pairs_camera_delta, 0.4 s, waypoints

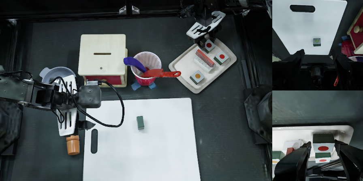R 263 -169 963, 23 58 78, 77 -60 22, 38. L -124 64 731, 51 27 81, -7 -93 36, 57. Camera 866, 0 -35 -94

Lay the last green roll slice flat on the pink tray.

R: position x=+0 y=-5 z=-12 rotation rx=+0.0 ry=-0.2 rz=-0.5 grip=+13 | L: rotation rx=+0.0 ry=-0.1 rz=+0.0 grip=+1
